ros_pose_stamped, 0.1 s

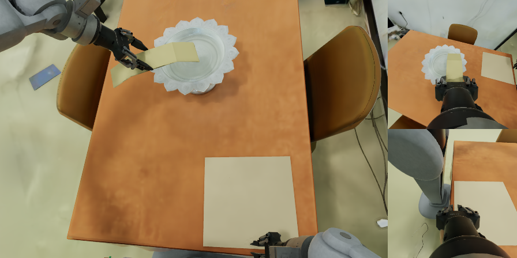R 117 -207 33, -2 50 -87, 100 5 0, 19. L 604 93 273, 17 -47 -87, -94 -33 0, 69. Camera 159 -186 849, 36 20 -91, 8 -98 -18
right_pose: {position: {x: 0.1169, y: -0.2072, z: 0.0327}, orientation: {x: -0.668, y: -0.699, z: -0.178, w: 0.186}}
right_gripper: {position: 0.0188}
left_pose: {position: {x: 0.6043, y: 0.0932, z: 0.2727}, orientation: {x: 0.789, y: -0.558, z: 0.211, w: 0.149}}
left_gripper: {position: 0.0695}

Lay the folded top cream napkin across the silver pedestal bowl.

right_pose: {position: {x: 0.1166, y: -0.2071, z: 0.0327}, orientation: {x: -0.667, y: -0.699, z: -0.178, w: 0.185}}
right_gripper: {position: 0.0203}
left_pose: {position: {x: 0.6375, y: 0.0758, z: 0.2653}, orientation: {x: 0.798, y: -0.545, z: 0.213, w: 0.145}}
left_gripper: {position: 0.0667}
